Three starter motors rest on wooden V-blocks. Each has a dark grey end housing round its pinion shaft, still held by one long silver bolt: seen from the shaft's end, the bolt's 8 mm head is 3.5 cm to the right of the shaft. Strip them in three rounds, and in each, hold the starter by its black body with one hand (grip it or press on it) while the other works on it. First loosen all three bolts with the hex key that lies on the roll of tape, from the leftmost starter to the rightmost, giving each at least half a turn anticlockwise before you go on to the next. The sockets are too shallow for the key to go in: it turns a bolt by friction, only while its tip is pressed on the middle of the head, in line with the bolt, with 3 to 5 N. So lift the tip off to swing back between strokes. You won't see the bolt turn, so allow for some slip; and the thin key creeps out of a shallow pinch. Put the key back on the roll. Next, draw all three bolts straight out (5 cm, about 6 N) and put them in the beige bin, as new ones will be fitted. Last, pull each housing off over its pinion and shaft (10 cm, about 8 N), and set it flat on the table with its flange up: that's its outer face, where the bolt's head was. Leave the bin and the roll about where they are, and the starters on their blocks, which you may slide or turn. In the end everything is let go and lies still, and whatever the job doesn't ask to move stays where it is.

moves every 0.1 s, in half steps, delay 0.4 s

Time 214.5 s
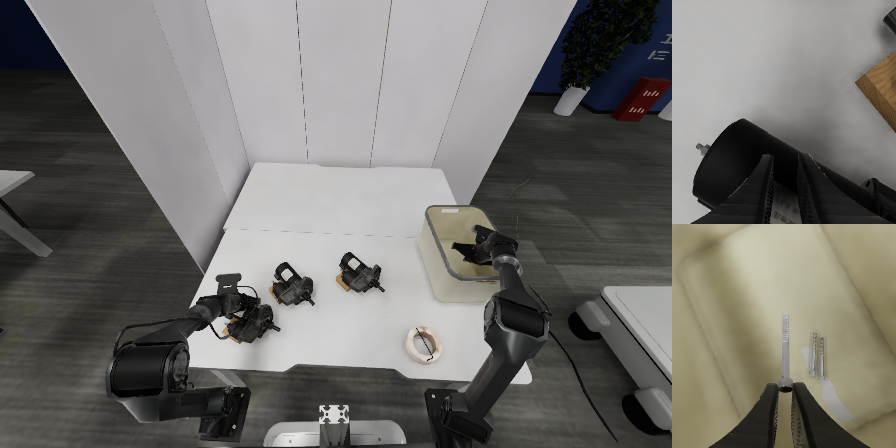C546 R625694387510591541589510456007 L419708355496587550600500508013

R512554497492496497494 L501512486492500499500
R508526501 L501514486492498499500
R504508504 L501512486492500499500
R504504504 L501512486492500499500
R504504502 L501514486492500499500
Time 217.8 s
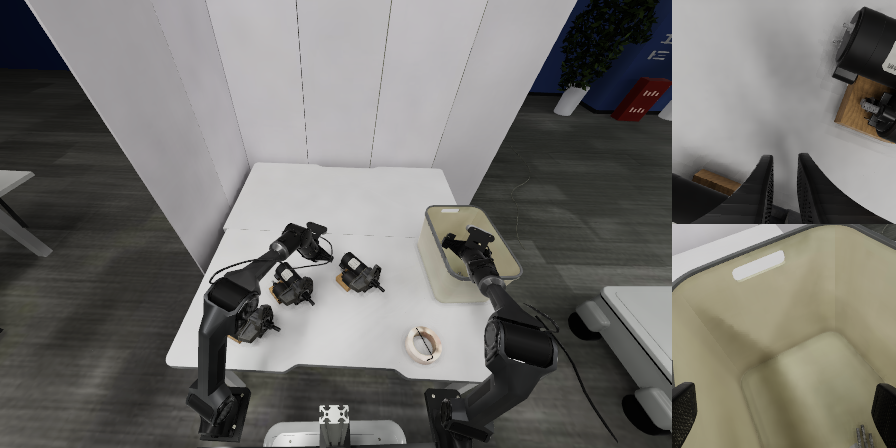C546 R609671394518545587594519470099 L490693392520592533587498451013

R405502470504444451500 L563496513513508493500
R407512466504442451500 L531494515511504493500
R407520464502440454500 L518478519511500491500
R400538458499436460500 L512460519513500491500
R398552452495432464500 L511456517513500491500
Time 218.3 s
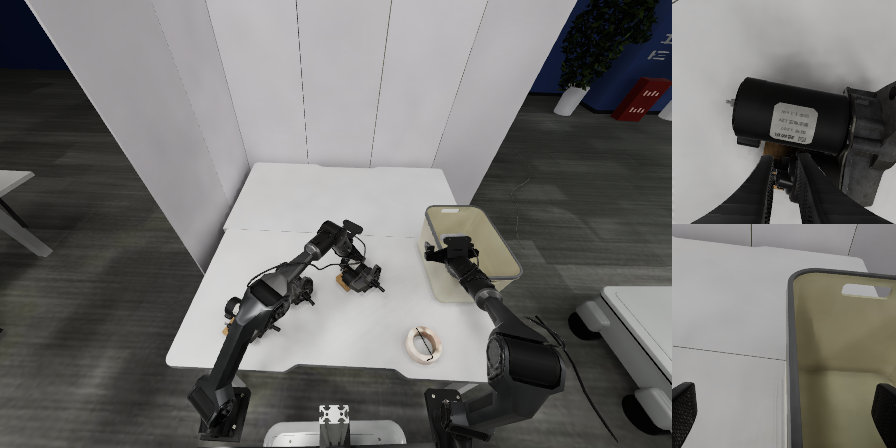C546 R590670389495540591599489511099 L515694392526591533579499438013

R393574445487434485500 L511456517513500491500
R391596441478436504500 L509456517513500491500
R403602444466452527500 L507460515511500493500
R415598447456466544500 L505466512507500493500
R434580455450484554500 L502478506506500496500
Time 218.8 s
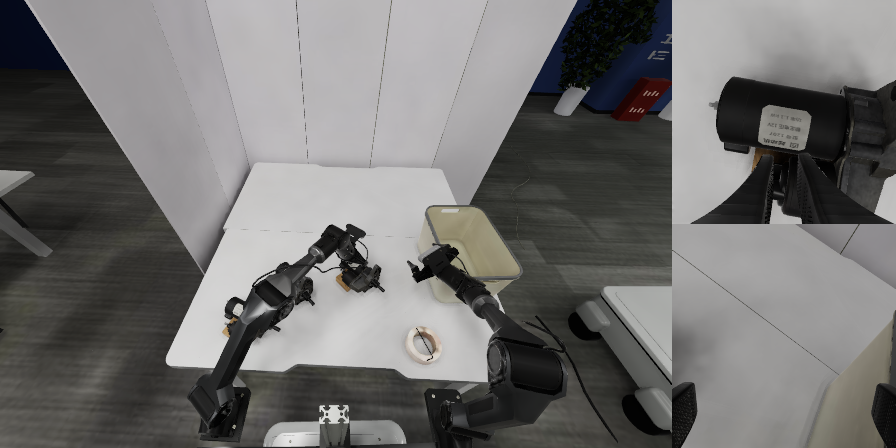C546 R571678381467547582578465552099 L516696393526591533579499438013

R444566461449494557500 L502490502
R457554469449502557500
R466546473447506557500 L500506498
R472538478447510557500 L498508496
R477532484446512555500 L498508496
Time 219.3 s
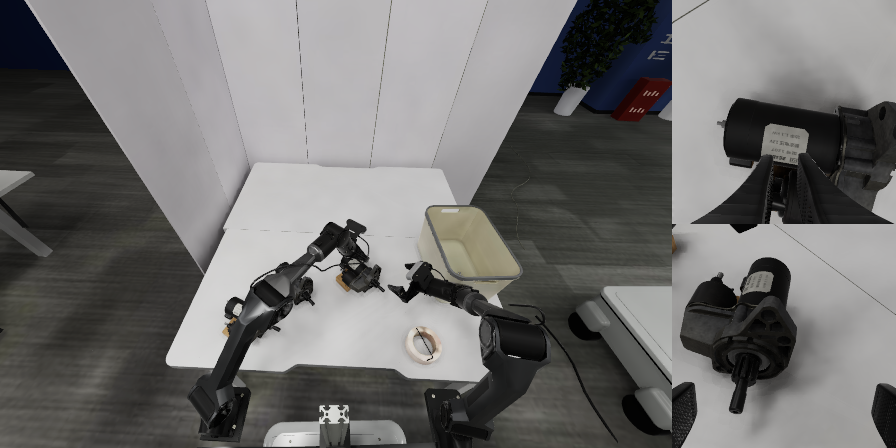C546 R555697371436553556567502574099 L518690395530587538579500438013

R481524492452514548500 L500506498
R484520497458514544500
R479524516470510531500
R475528534482508522500
R481518532491506513500
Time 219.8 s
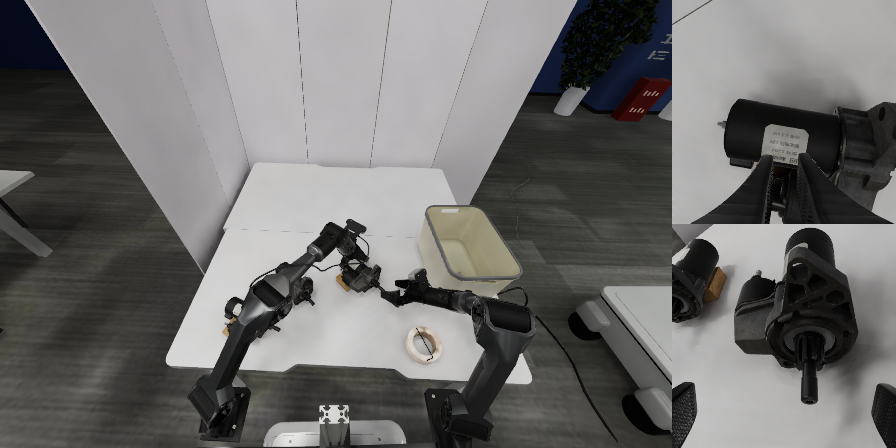C546 R549706366421544543562552560099 L518691394530588537579500438013

R486506519497504506500
R491496509
R493494507
R493494507 L498504498
R495494506 L498504498
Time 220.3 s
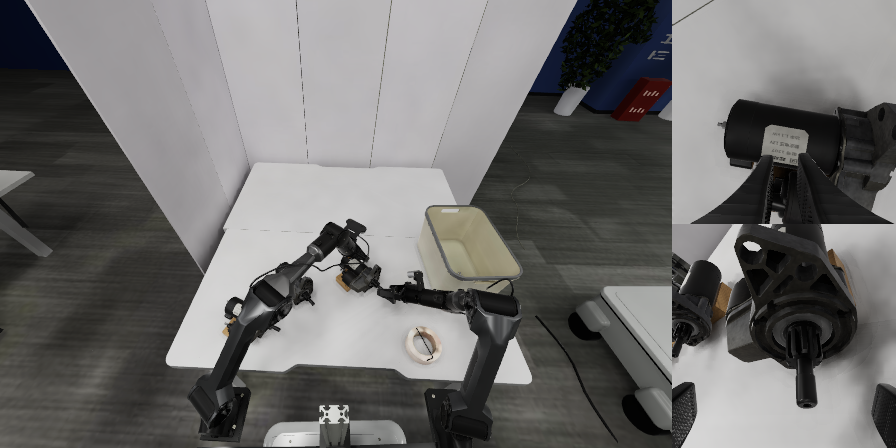C546 R547711369418540541557567548099 L518691395530588538579500438013

R497496506 L498504498
R498498504 L500504498
L498504498
L498504498
hold
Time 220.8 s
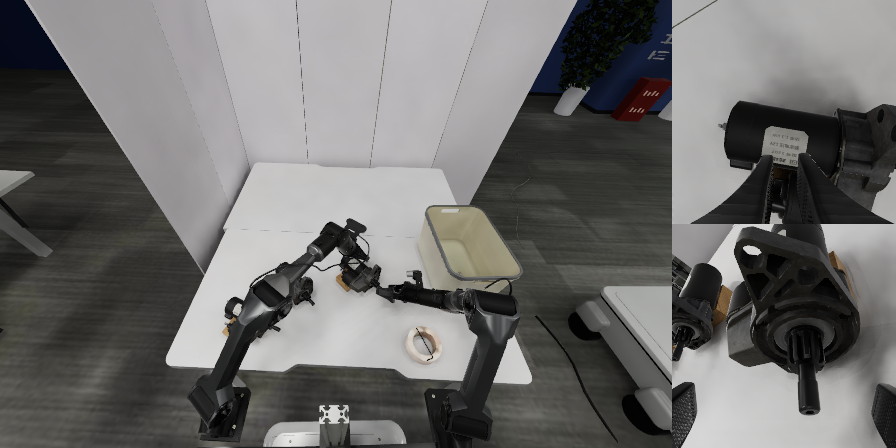C546 R546711369418539541556567548099 L518691395530587538579500438013

hold
hold
hold
R487510517 L511518513500500502500
R475520534500502502500 L520538524
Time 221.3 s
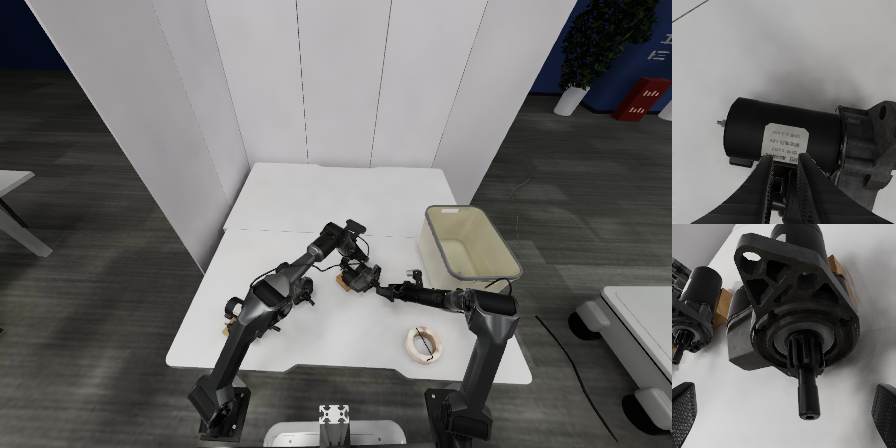C546 R546711370418539542556567548099 L518692394530588537579500438013

R469522543 L523554530
R471522541500506500500 L520562528
R475518538 L516558521
R477514534 L511552515
R479512534 L505530510502500498500
R481510532 L505510510504500496500
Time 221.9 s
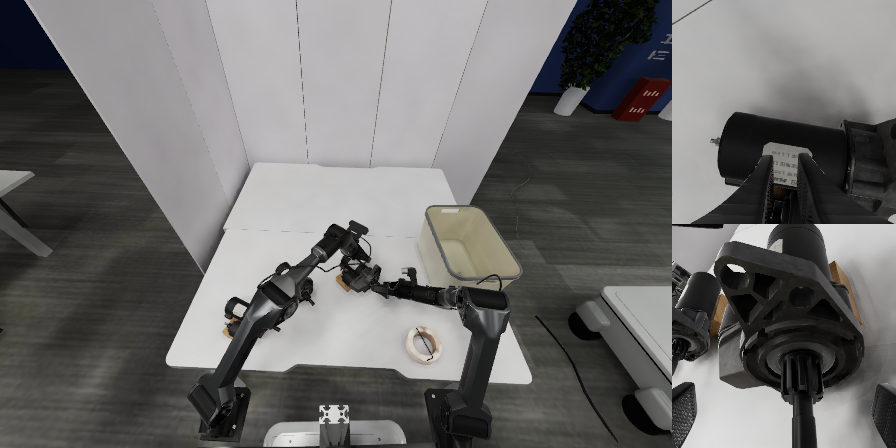C546 R541713375417537542555569548099 L521699399530588537579500438013

R490510523 L505498508506500496500
R497508512 L504498506506500496500
R502508506 L502504506
R504506504 L502510506504502498500
R504506504 L502506504
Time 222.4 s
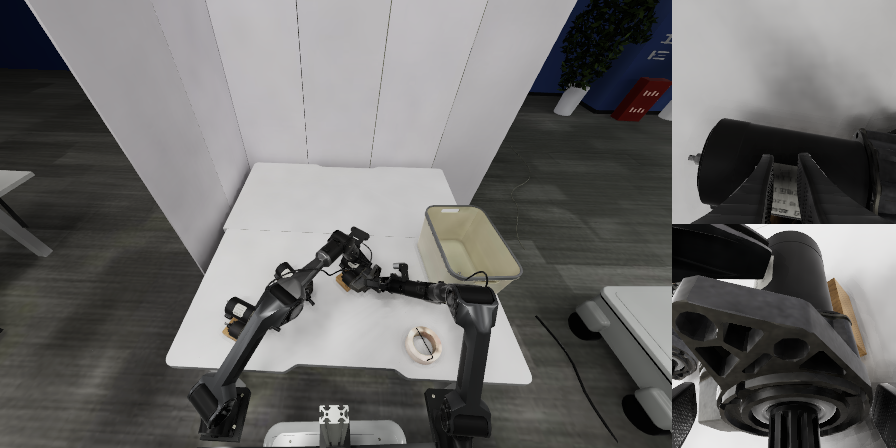C546 R535715381417537543555569547099 L522707400529588537579500438013

R504506504 L502510502500500500500
R504504502 L500514498
L500520498496498502500
L498524498
L498522496
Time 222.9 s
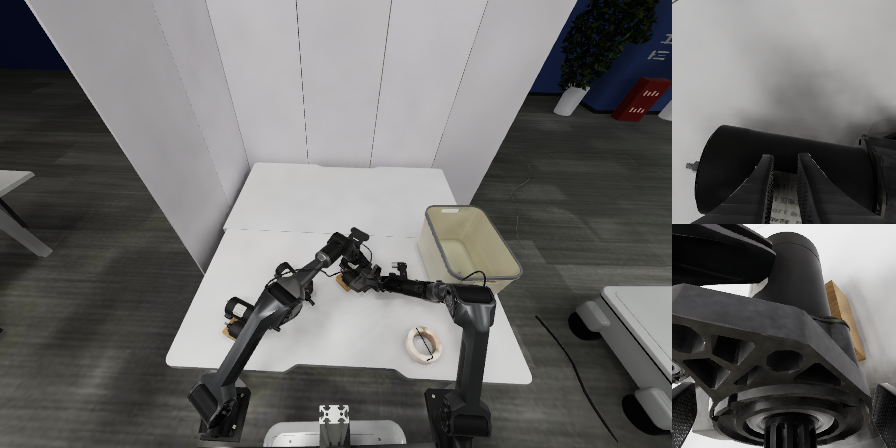C546 R536716382418538543556568547099 L523708401531587539578500438013

L496522496
L496522496494498502500
L496522496494498502500
L496522494
L496522494494498502500
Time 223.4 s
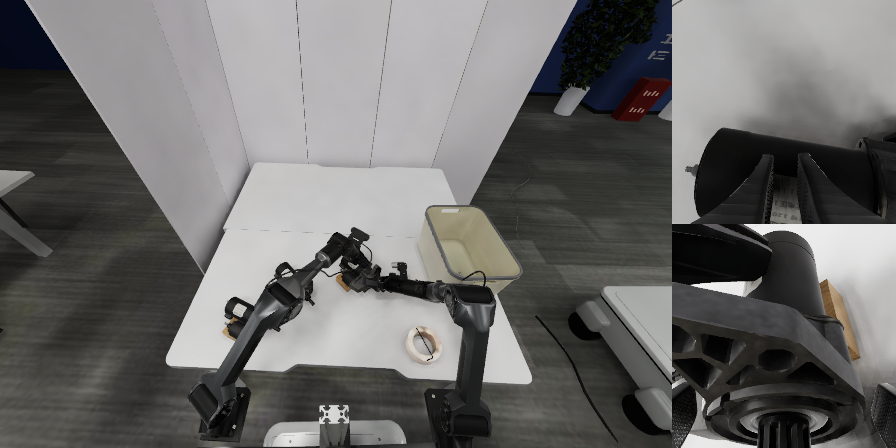C546 R536716382419538543557568546099 L523708401531587539578500438013

L496520494
L496520494
L496518494
L498518494
L498516494
R500500500500500500460 L496516496
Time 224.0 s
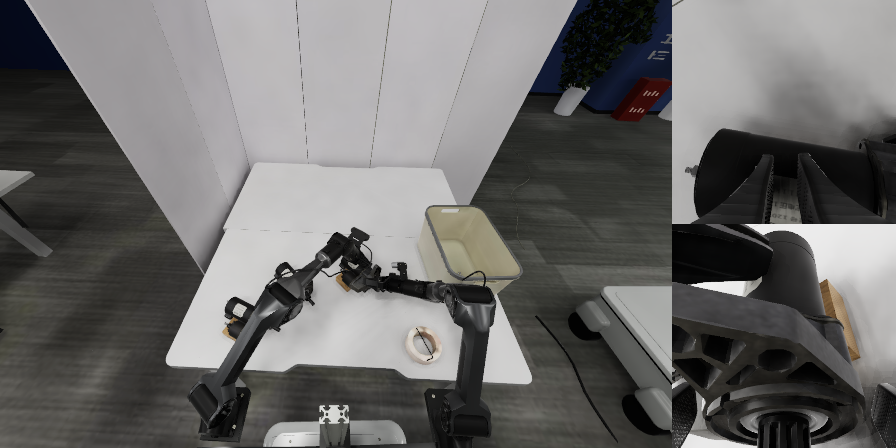C546 R536716382419538543557568546099 L523708401531587539579500438013

R500500500500500500460 L496514496
R500500500500500500460 L496514496
R500500502500500500460 L498514496
R500500500500500500460 L498514496
R500500500500500500460 L498514496
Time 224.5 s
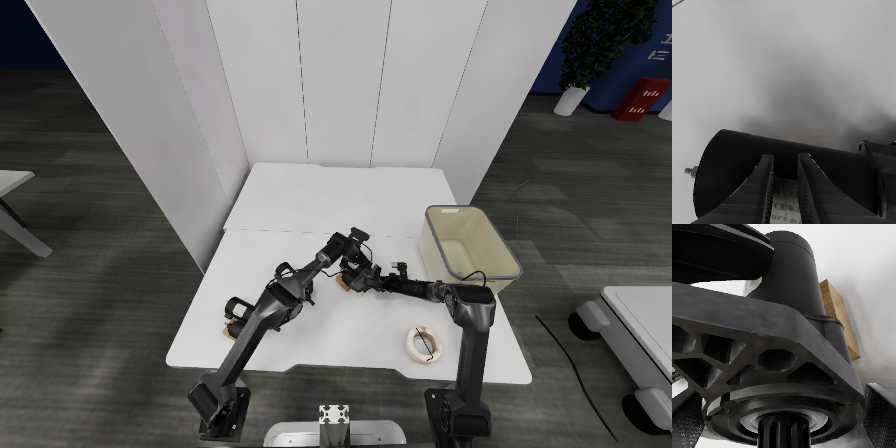C546 R536716382418538543557568546084 L523708402531586539579500439013

L498512496
L498512496
L496512494
L496512494
L498512494
L498512494
R511492487500498502490 L496512494
R522482472502496504490 L496512496
R523480462502496504490 L496512496
R529480459502496504490 L496512494
R534478451504496506490 L498512494
R530470453507494507490 L496512494
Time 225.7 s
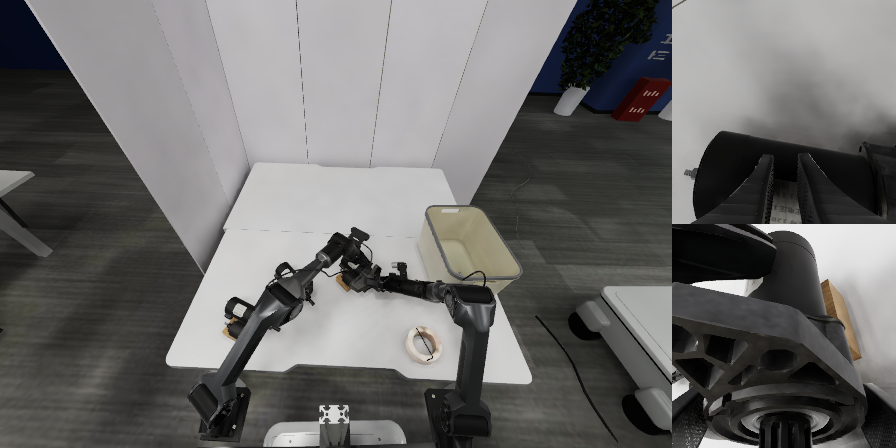C546 R536716382419538544557568546082 L523708402531586540579500439013

R534466449509494507490 L498512494
R536464449511494507490 L496512494
R536466447511494507490 L496512494
R530466451511494507490 L496512494
R519466464509494509490 L496512494
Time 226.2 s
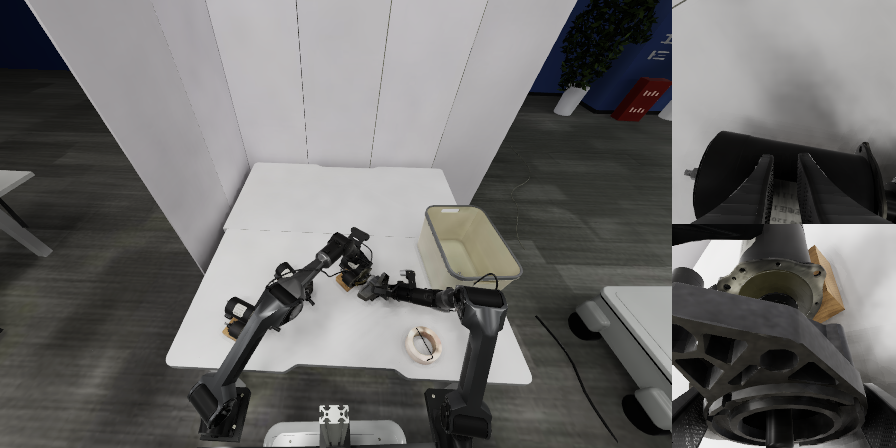C546 R544717372419541543558569544082 L523708402531586540579500439013

R514468471509494509490 L496512494
R512468473509494509490 L496512494
R512468475509496507490 L498512494
R508468477509496507490 L498512494
R504470482509494507490 L496512494
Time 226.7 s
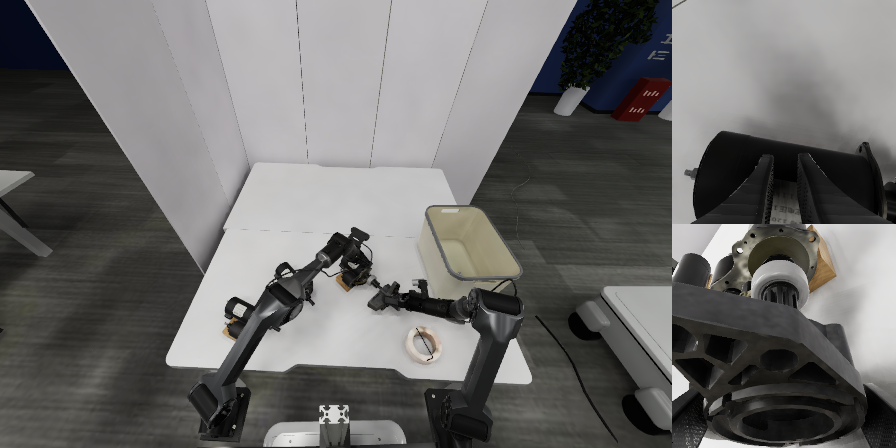C546 R551716363419540543558569544082 L523708402531586540579500439013

R499476492509494507490 L496512496
R494480501506496505490 L496512494
R493484507506498505490 L498512494
R493486509504498504490 L498512494
R493486509504498504490 L496512494
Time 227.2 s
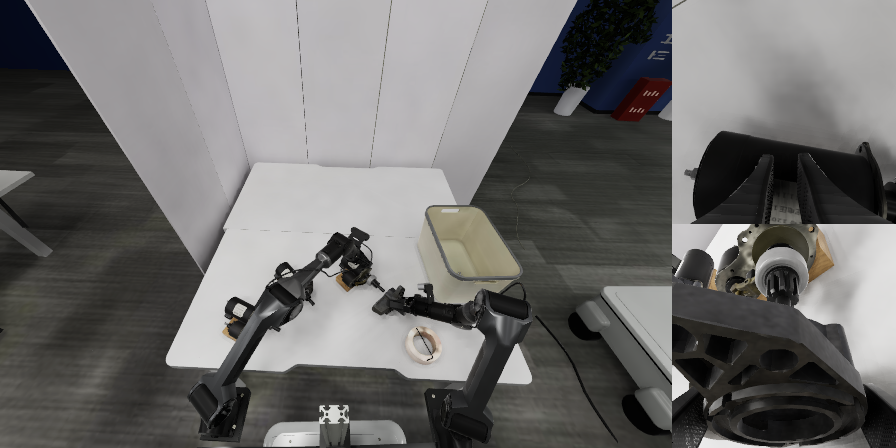C546 R555716359419540543558568545082 L523708402531586540579500439013

R495486508504498506490 L496512494
R493482507504498506490 L496512496
R493482507505498508490 L496512494
R492482505505498508490 L496512494
R492482505505498508490 L498512494
R492484505505498508490 L496512494
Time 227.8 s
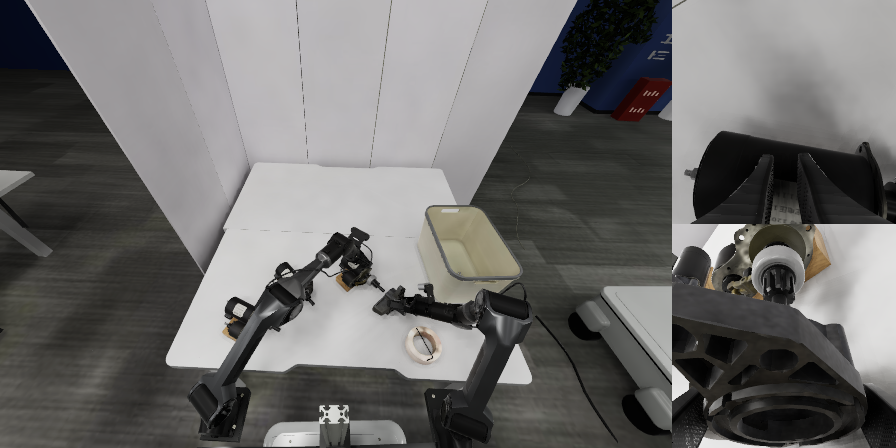C546 R555716360420541543559568545082 L523708402531586540579500439013

R494486502502498506490 L496512494
R496492502 L496512494
L498512494
L496512494
L496512494
L496512494
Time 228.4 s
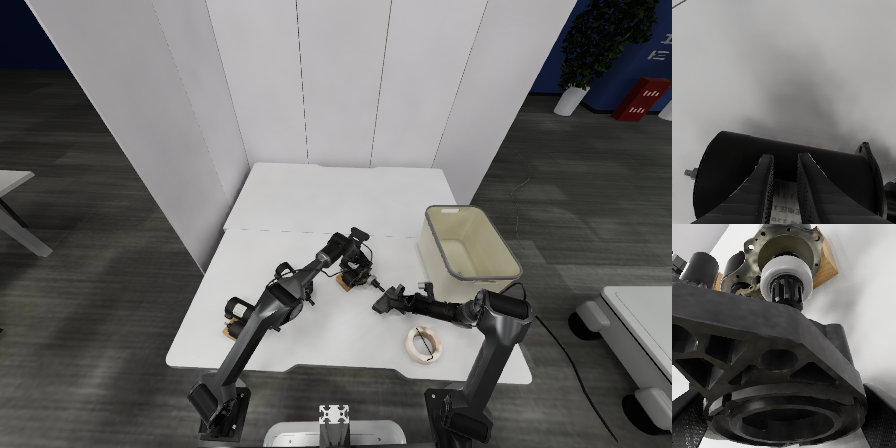C546 R554714361418538543556568547082 L523708402531586540579500439013

R506482496505500492490 L488484495
R511462491513500485490 L480454496496498504500
R521450486523500468490 L439438493493492507500
R527450482532498453490 L405422494491488507500
R533454483543498438490 L377416492496482502500
R535456489550498430490 L369402497504480496500
R536454497554498427490 L371396489511478493500
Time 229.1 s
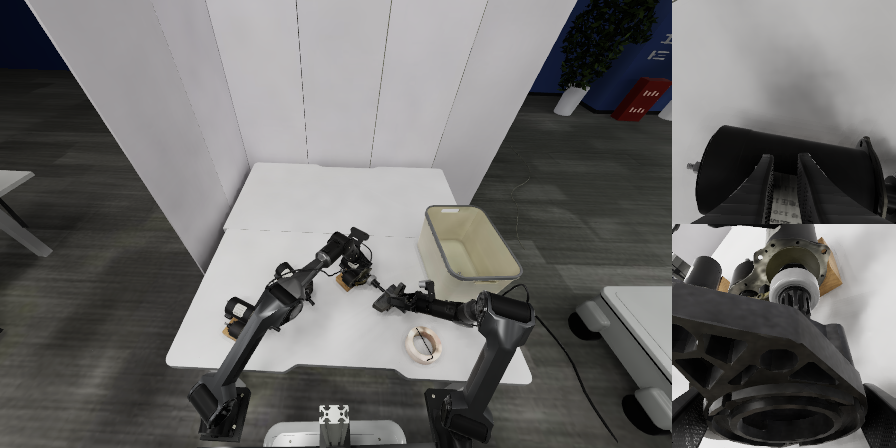C546 R555709361420539545560563550082 L520708400527589535579500439013

R535452507556500427490 L372398485515478491500
R529450516556500427490 L375406474517478491500
R526446522554500425490 L375412468519478490500
R520450524550496424490 L378418462521478490500
R514454527546496422490 L380420460523478490500
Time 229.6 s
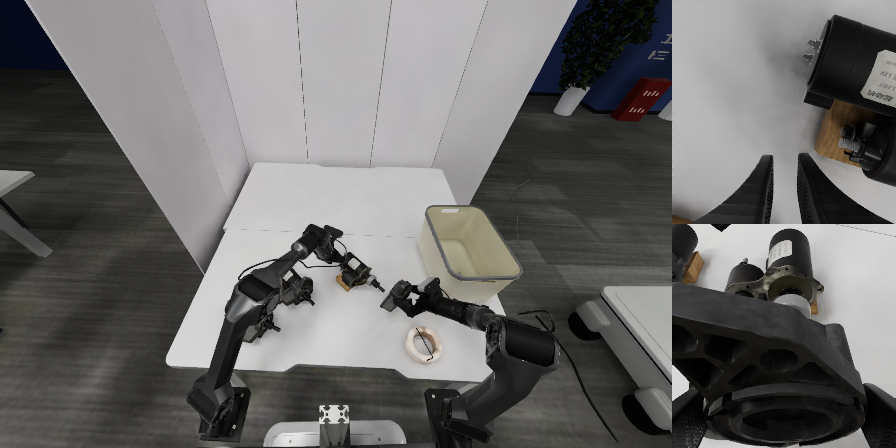C546 R560698359439552559574512566082 L490701393515595529588500452013

R504472524535490419490 L392426463525480490500
R496486520527488415490 L407432470527482492500
R493508509513482413490 L443460491525488492500
R492520501503478411490 L475486510523494492500
R497532488493476414490 L496484522522498494500
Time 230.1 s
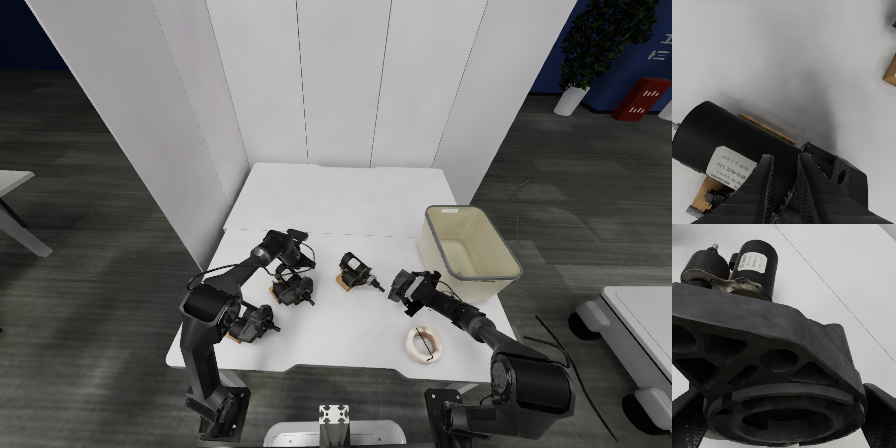C546 R560689363460554574559453566082 L462694381511594532595500468013

R502538480487476415490 L506470524520500494500
R510542473483472413490 L508460525518502494500
R515544469478470412490 L508460523518502494500
R521542464477470414490 L508460523518502494500
R523536464477468414490 L510460523518502494500
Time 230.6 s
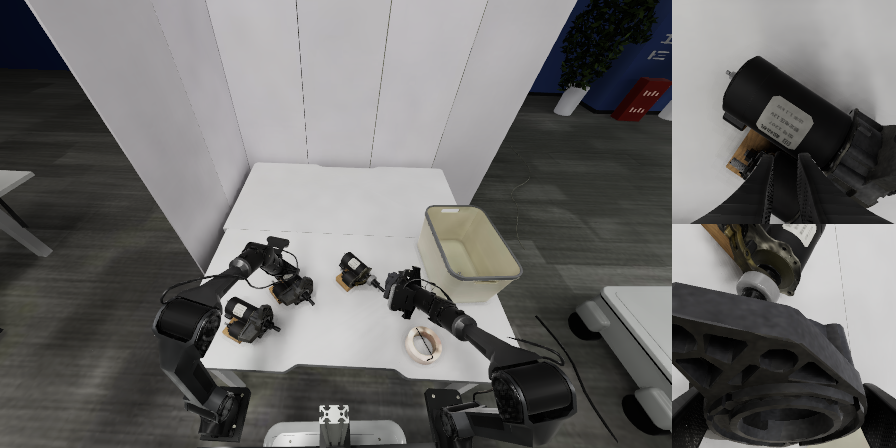C546 R555693362478567571516431571082 L453696377510593537597500474013

R525530468477464416490 L507464517516502497500
R526524472477460416490 L505470514512502497500
R522522478475456420490 L503480510506502498500
R516522481473452424490 L501490506
R509526487473454436490 L502496500
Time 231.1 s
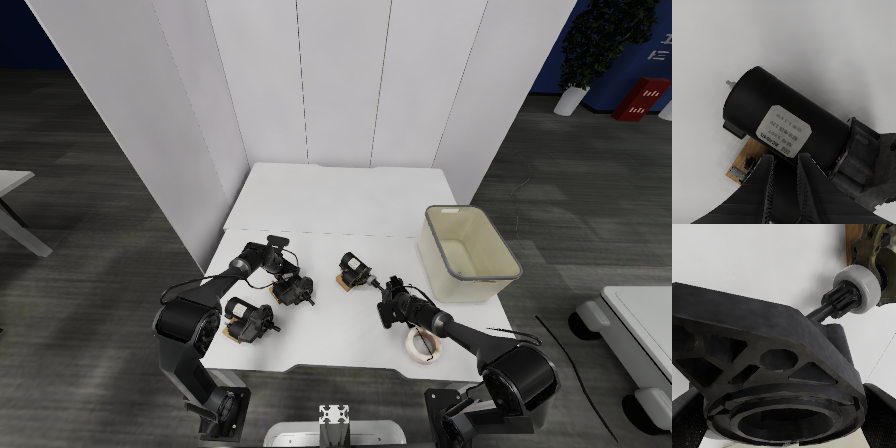C546 R553703354505583556458451576082 L454694379511591541597500474013

R501530492474454448490
R500534496477464464490
R500536500482470473490
R506534501486480481490
R508530501493488485490
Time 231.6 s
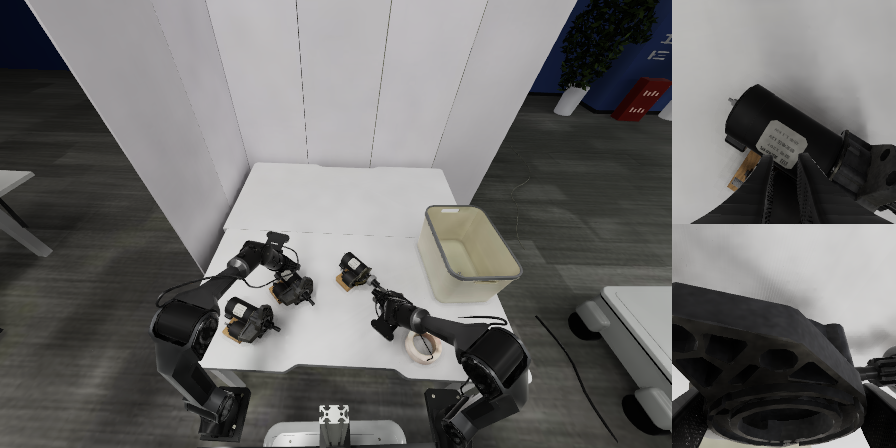C546 R550709351520586547420486559082 L454691381513589544596500473013

R514528501495494486490
R518528500499498488490
R522528502501498488490
R524530500501500488490
R526518500499500486490
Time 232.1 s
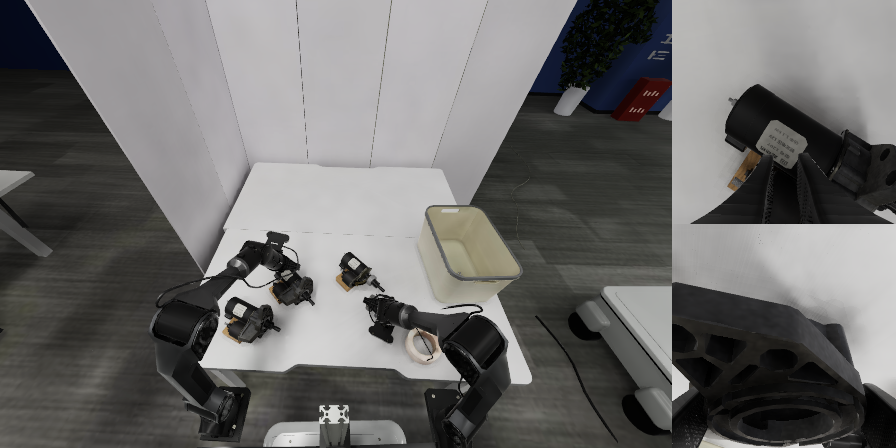C546 R547718351519589542412497547082 L454691380513589543596500473013

R526510498499500486490
R528508496497502486490
R528508496497502486490
R528508496497502486490
R526508496497502488490
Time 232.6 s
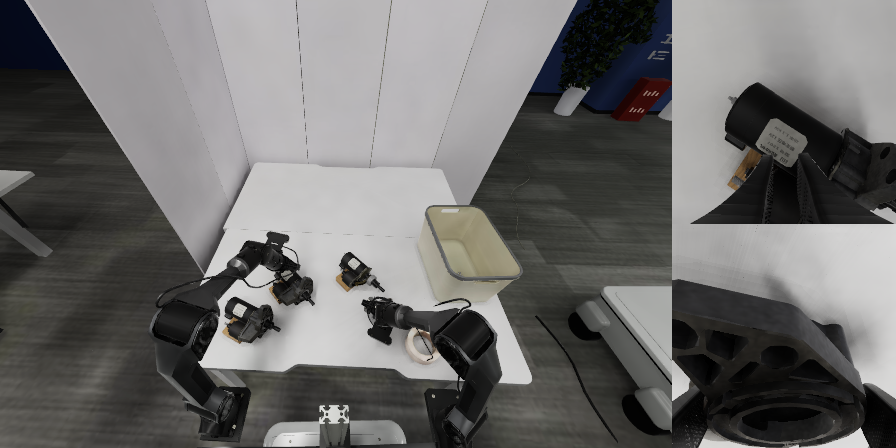C546 R547721352519588543411496546082 L454691380512589543596500473013

R524508494497500488490
R520506494497500490490
R518506494497502492490
R516506495498502494490
R516506495498502494490
R514506495498502494518 L506516522504500500500
R514506495498502494518 L514532545
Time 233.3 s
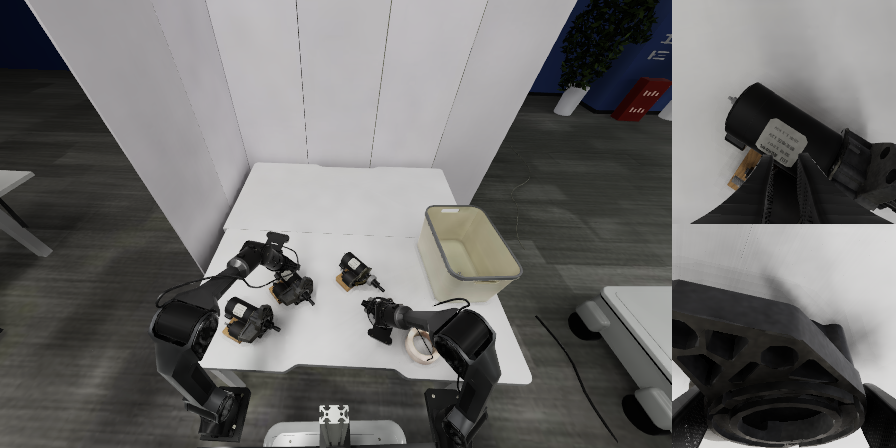C546 R547721352520588544411498545082 L454691380512589543596500473013

R513506493498502494516 L517550553
R502494500 L517560553
R494466504504500504500 L509562529
R491438507504502506500 L503562512500500500500
R474414506509510517500 L502554502
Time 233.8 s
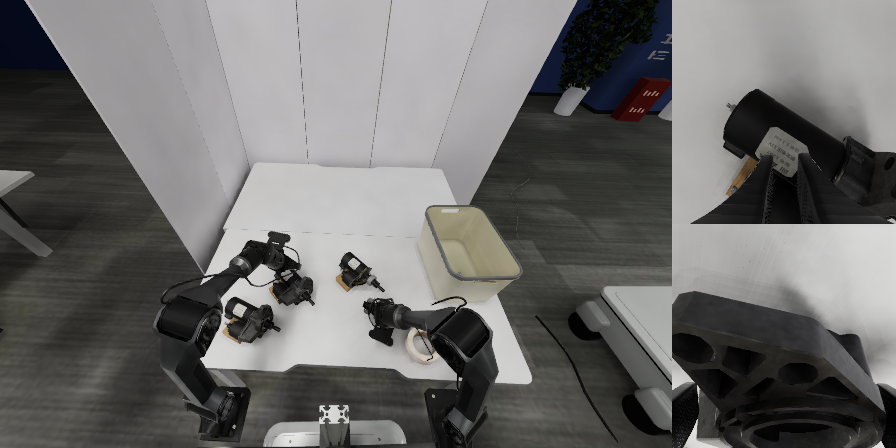C546 R549723351524588541411502546099 L456695384512589543596500473013

R456400508515518531500 L502550500
R433406510518526549500 L510546499500502500500
R414416509521532560500 L518544496500506500500
R404438508518536569500 L508532499500502500500
R398454509516540573500 L496524500
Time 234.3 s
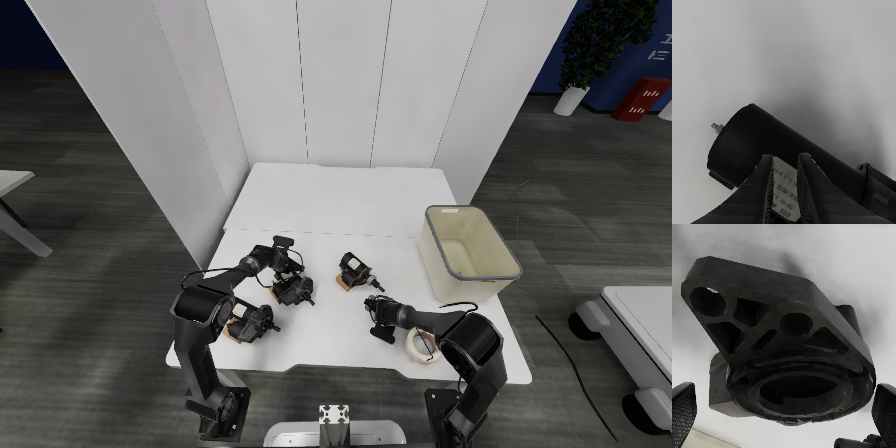C546 R549714351523587543414497551099 L456705387512589543596500473013

R396470509511540577500 L492522497
R397478511507542578500 L494522495
R399484511503542578500 L494522495
R402494508498544576500 L494522495
R406504508492542575500 L494522495
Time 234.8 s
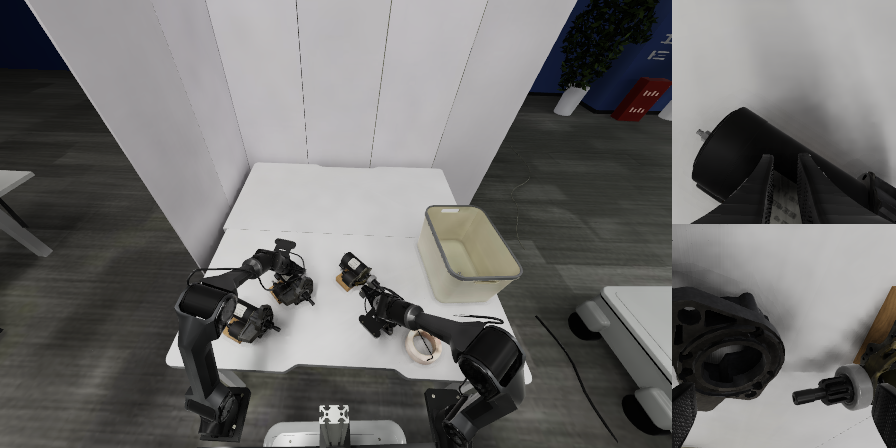C546 R536706352503588547437465569099 L458708388514588545596499472013

R410510504488542575500 L495522492
R416510505484542574500 L495520490
R418508507482542576500 L495520490494498502500
R420502509480542574500 L495518490494498502500
R425496512478542576500 L495518488494500502500
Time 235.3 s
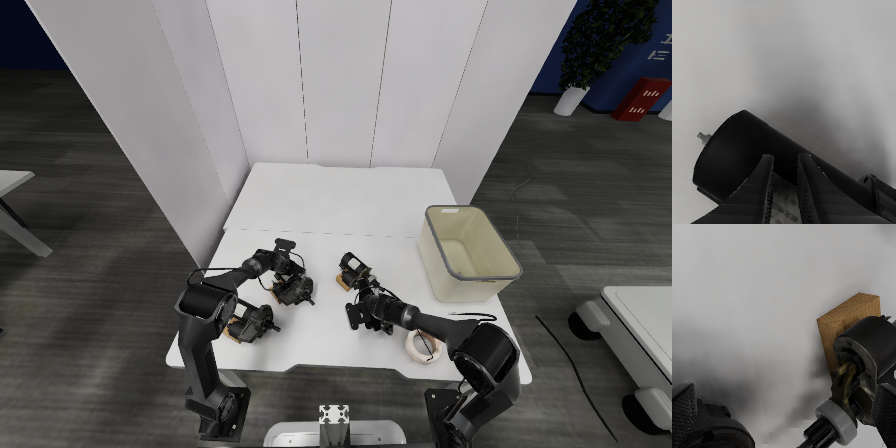C546 R521708353479585549482448583099 L458708389514588546596499472013

R429486516478540574500 L497518488494500502500
R429478516476538576500 L495518488492500503500
R431470514474532574500 L495518488492500503500
R431464514472532575500 L497518488492500503500
R435460514468530573500 L495518488492500503500
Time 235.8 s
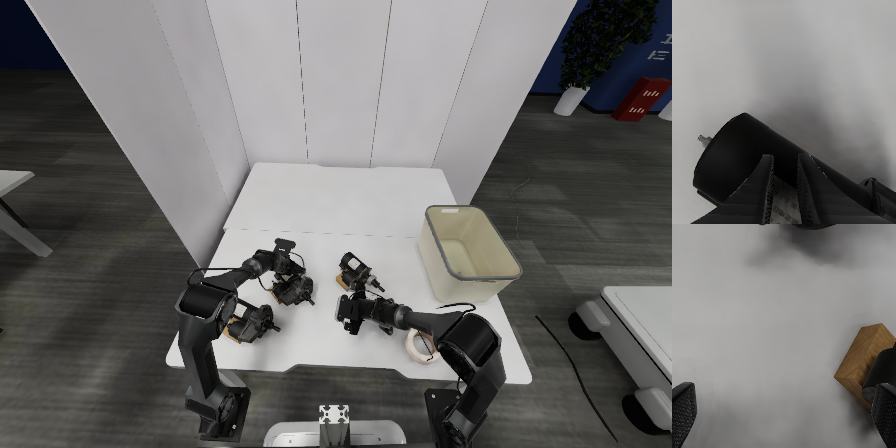C546 R509713354457577547530463588099 L458708389514587547596499472013

R437456513468528573500 L495518488492500505500
R439454515464526573500 L495518488492500505500
R439450517464526571500 L495518488492500503500
R443450517462524569500 L497518488492500503500
R447452517460524568500 L495518488492500503500
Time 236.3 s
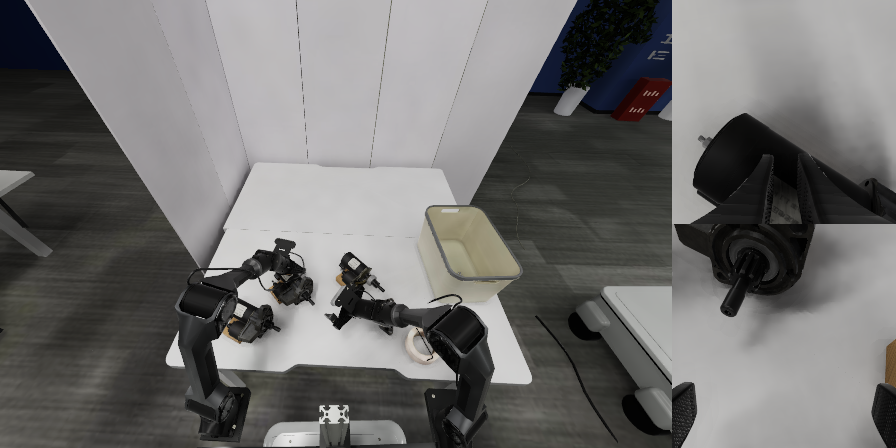C546 R499712355438564545560503580099 L458708389514587547596499472013

R453456516461520563500 L495518488492500503500
R457462516463518557500 L495518488492500503500
R452476520475512542500 L495518488492500503500
R444488525487506531500 L495518488492500503500
R454486520498502520500 L495518488492500503500
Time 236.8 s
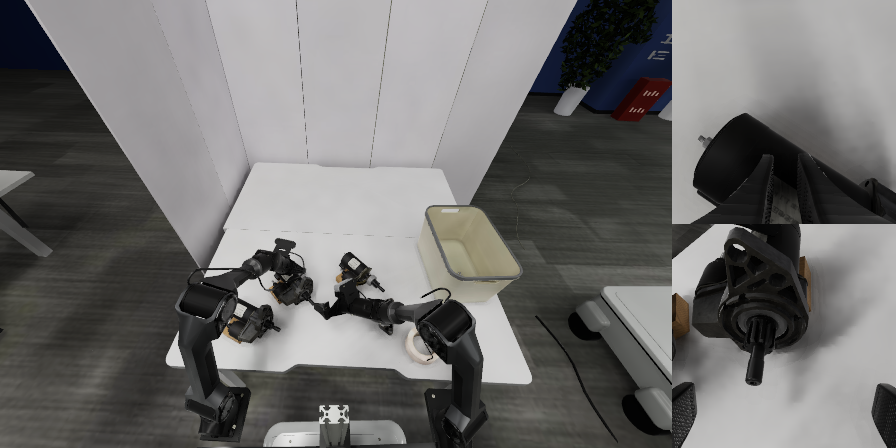C546 R492709358424549543565550558099 L458708389514587547596499472013

R467476513501500516500 L495518488492500503500
R474466506503500514500 L495518488492500503500
R476464504505500514500 L495518488492500503500
R478466502505498514500 L495518488492500503500
R478466502505498512500 L495518488492500503500
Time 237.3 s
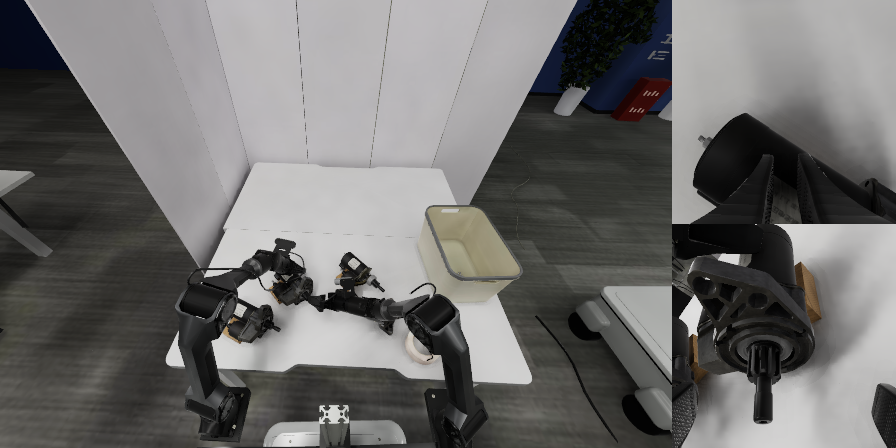C546 R487712361421544542561565545099 L458708389514587547596499472013

R484470503505498510500 L495518488492500503500
R490480503503500508500 L495518488492500503500
R494486502 L495518488492500503500
R498492500 L495518488492500503500
R500496500 L495518488492500503500
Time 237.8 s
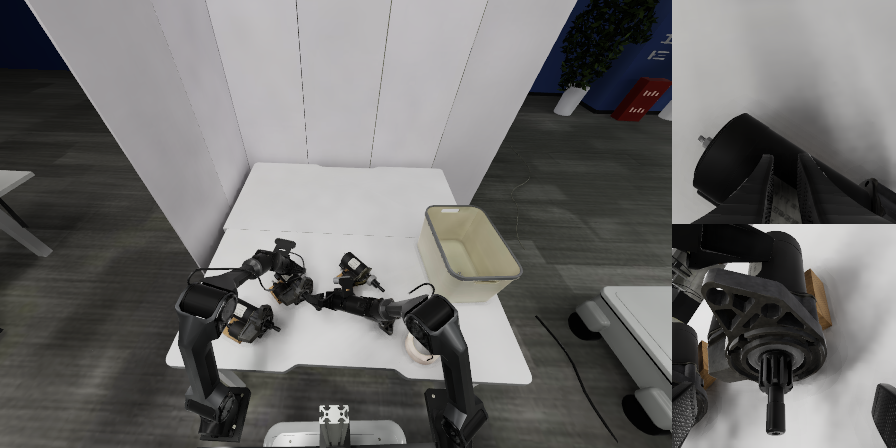C546 R484709362419541542558567546099 L458708389514587547596499472013

L495518488492500503500
L495518488492500503500
R485516511498500496500 L495518488492500503500
R472536520495502492500 L495518488492500503500
R475536518495502492500 L495518488492500503500
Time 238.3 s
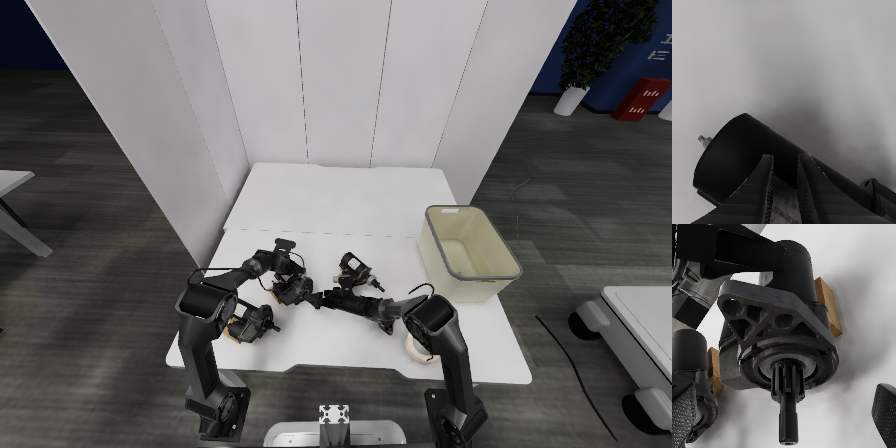C546 R484708362418539542556568546099 L458708389514587547596499472013

R477544514493502493500 L495518488492500503500
R477542514494502495500 L495518488492500503500
R471538516494502495500 L495518488492500503500
R473536514496502494500 L495518488492500503500
R483530509496502494500 L495518488492500503500
R487528509496502494500 L495518488492500503500
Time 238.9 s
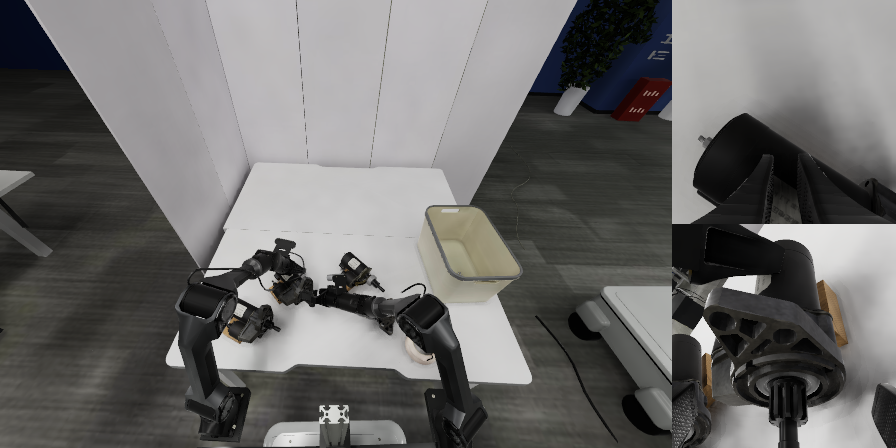C546 R478710365418539542557568546099 L458708389514587547596499472013

R489526509496502494500 L495518488492500503500
R489526509 L495518488492500503500
R489528507 L495518488492500503500
R494526504 L495518488492500503500
R496516500498500498500 L495518488492500503500
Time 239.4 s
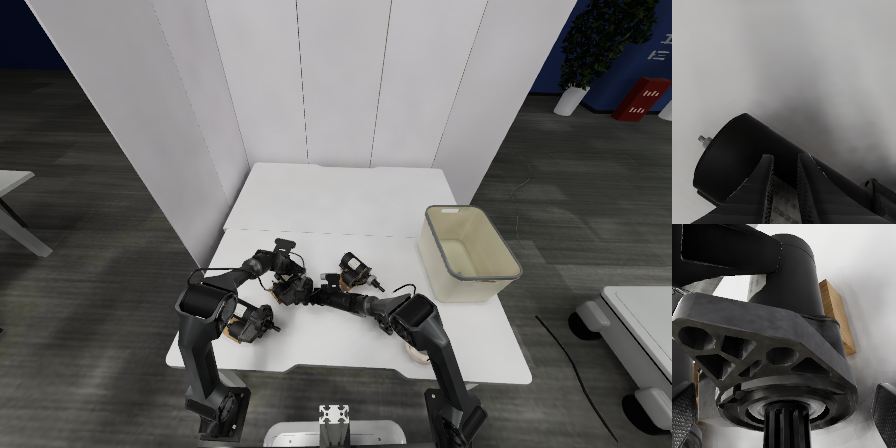C546 R473714368419540542557568545099 L458708389514587547596499472013

R496506498500498502500 L495518488492500503500
R496506498 L495518488492500503500
R496508498 L495518488492500503500
R498510498 L495518488492500503500
R500512498 L495518488492500503500
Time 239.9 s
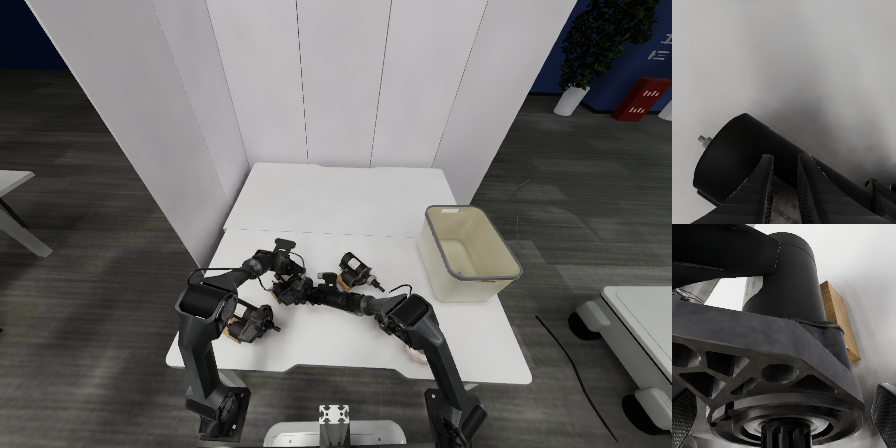C546 R471715369419540542557569545099 L458708389514587547596499472013

R500512498 L495518488492500503500
R500512498 L495518488492500503500
R500510498 L495518488492500503500
R500506498 L495518488492500503500
L495518488492500503500
L495518488492500503500
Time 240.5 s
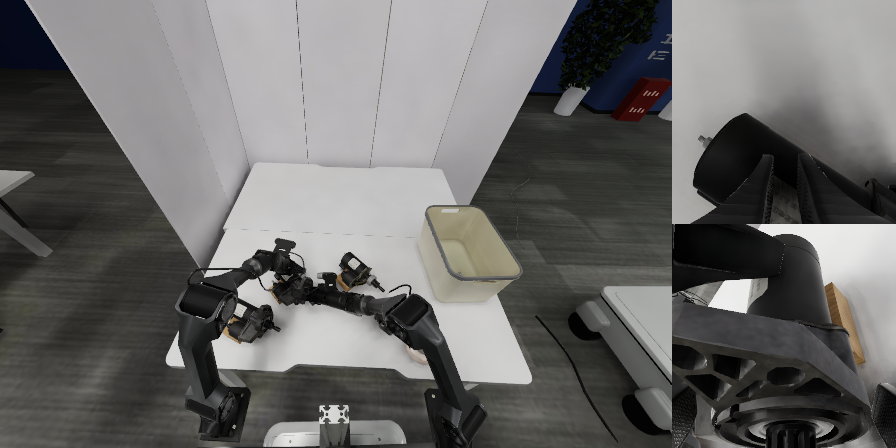C546 R470715369418539542556569545099 L458708389514587547596499472013

L495518488492500503500
R500502500500500500460 L495518488492500503500
R500500500500500500460 L495518488492500503500
R500500500500500500460 L495518488492500503500
R500500500500500500460 L495518488492500503500
R500500500500500500460 L495518488492500503500
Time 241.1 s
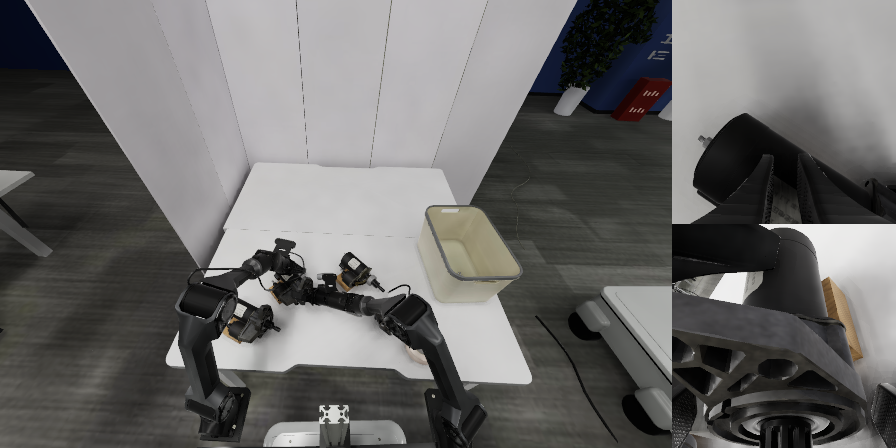C546 R470715369418540542556569545086 L458708389514587547596499472013

R500500500500500500460 L495518488492500503500
L495518488492500503500
L495518488492500503500
L495518488492500503500
L495518488492500503500
